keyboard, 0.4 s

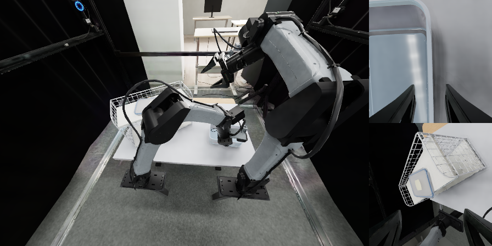R 98 228 436, -75 61 24, 59 79 -17, 78. L 220 525 288, 38 92 0, -19 8 -98, 39. Camera 570, -2 77 63, 100 3 0

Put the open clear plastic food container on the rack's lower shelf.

R> d31 r5 e5 j2 L> d2 f5 j1
